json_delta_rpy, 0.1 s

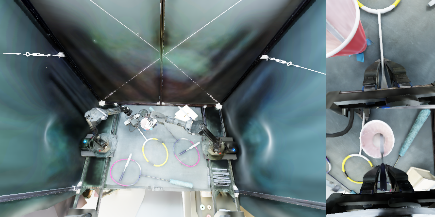R 158 52 140, 2 4 -100, 85 -53 0, 15. L 184 218 14, -42 -35 -83, -63 78 -1, 7. Camera -234 -14 1242, 45 -1 -89, 2 -100 2

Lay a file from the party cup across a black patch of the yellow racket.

{"right": {"position": {"x": -3.1, "y": -4.1, "z": 6.9}, "grip": 0.00}, "left": {"grip": 0.00}}
